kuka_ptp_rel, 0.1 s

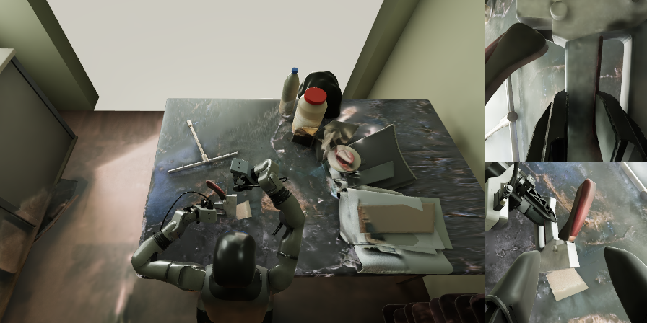R joints -127 -39 62 37 38 60 84, 321 16 230, 9 67 -74, 99 -14 -1, 49. L joints -31 78 -17 -33 -14 21 -38, 300 108 72, 58 -58 -57, -71 -2 -71, 17. Camera -165 3 1080, 57 -1 -82, 2 -100 3

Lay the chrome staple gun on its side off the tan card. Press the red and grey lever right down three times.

R: GRIP(49.4)
L: PTP_REL {A1 -2.39, A2 0.05, A3 -0.72, A4 1.62, A5 -2.06, A6 2.00, A7 -3.42}
L: GRIP(2.7)
